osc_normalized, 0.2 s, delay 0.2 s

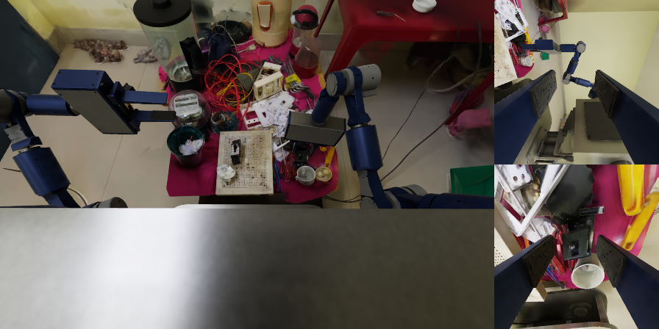R 465 -187 72, 0 0 -100, -17 -99 0, 53. L 416 177 358, -1 -100 -3, -1 -3 100, 50. Base. Head 0 66. Camera 120 0 723, 41 1 -91, 0 -100 0

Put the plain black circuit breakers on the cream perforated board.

[-0.005, 0.006, -0.053, 0.004, 0.001, 0.001, -0.14, 0.000, 0.000, 0.000, 0.000, 0.000, 0.000, -0.17, 0.000, 0.000, 0.000, 0.000, 0.000]
